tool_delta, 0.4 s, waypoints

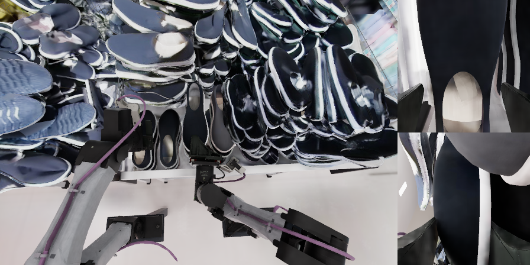R 4 534 177, 6 -6 100, 4 100 6, 43. L -207 604 189, -2 84 54, 100 -1 5, 79. Camera 764, 2 94 35, 100 -3 0

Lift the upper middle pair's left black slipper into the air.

R499506500499499500483 L477496526503493500501
